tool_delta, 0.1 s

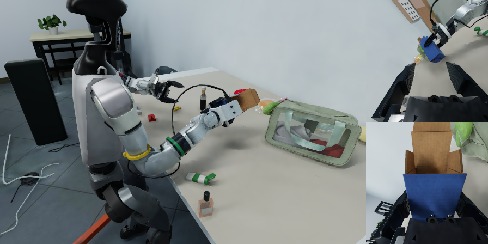R 164 353 704, 61 8 79, 44 80 -41, 67. L -17 333 795, 86 -2 -51, -38 64 -66, 62. Camera 483, 0 50 86, 100 0 0

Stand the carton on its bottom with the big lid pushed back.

R488493493499506480463 L501494501500504524499
